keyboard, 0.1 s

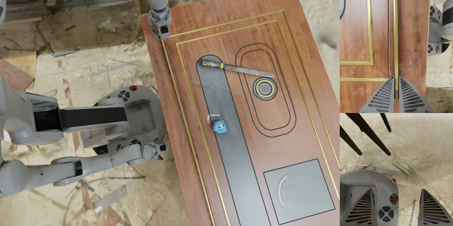R -66 1270 -24, 21 98 5, 25 0 -97, 119. L -42 977 545, 0 100 1, -97 1 -26, 8. Base. Camera 1003, 0 99 15, 100 0 0

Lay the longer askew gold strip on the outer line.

L> d7 s3 x8
